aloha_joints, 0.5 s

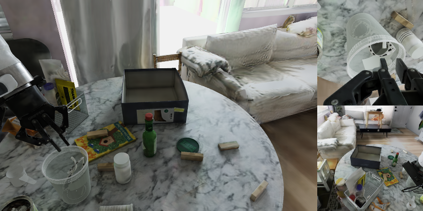R joints -21 -15 21 -155 -39 143 141, 417 -80 171, 12 -46 -88, 92 -28 27, 22. Camera 243 -503 576, 68 45 -58, 57 -82 2
[-0.375, -0.268, 0.374, -2.711, -0.688, 2.496, 2.462, 0.24]

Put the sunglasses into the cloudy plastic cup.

[-0.355, -0.305, 0.362, -2.720, -0.619, 2.480, 2.398, 0.24]
